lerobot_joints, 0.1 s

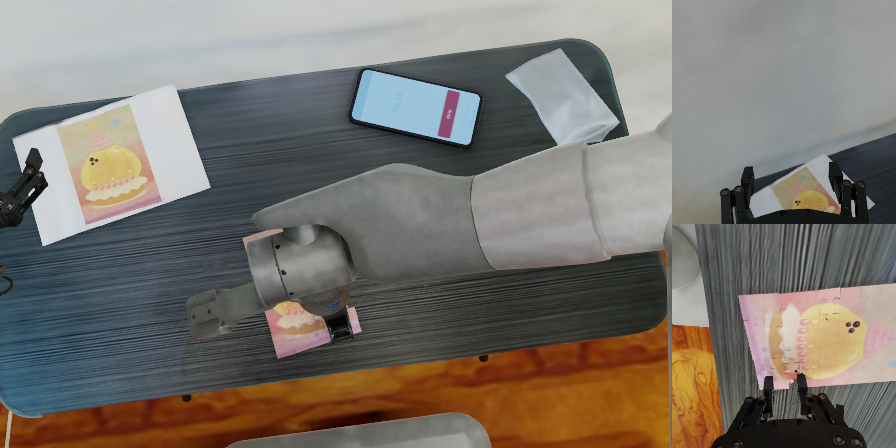R joints 95 8 -118 -97 68 65 23, 313 4 27, 0 -11 -99, 99 14 -2, 22. L joints 4 12 -30 -126 0 49 -48, 460 317 233, 93 -25 -28, -27 -96 -1, 70. Camera 144 27 964, 28 -3 -96, -12 -99 0
{"right_j1.pos": 95.3, "right_j2.pos": 7.9, "right_j3.pos": -118.2, "right_j4.pos": -96.7, "right_j5.pos": 67.8, "right_j6.pos": 65.1, "right_j7.pos": 23.1, "right_grip.pos": 31, "left_j1.pos": 4.0, "left_j2.pos": 11.6, "left_j3.pos": -29.6, "left_j4.pos": -125.6, "left_j5.pos": -0.1, "left_j6.pos": 48.6, "left_j7.pos": -48.2, "left_grip.pos": 100}

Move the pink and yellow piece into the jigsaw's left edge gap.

{"right_j1.pos": 96.9, "right_j2.pos": 6.4, "right_j3.pos": -120.9, "right_j4.pos": -95.8, "right_j5.pos": 70.5, "right_j6.pos": 63.0, "right_j7.pos": 21.1, "right_grip.pos": 32, "left_j1.pos": 4.0, "left_j2.pos": 11.6, "left_j3.pos": -29.6, "left_j4.pos": -125.6, "left_j5.pos": -0.1, "left_j6.pos": 48.6, "left_j7.pos": -48.2, "left_grip.pos": 100}
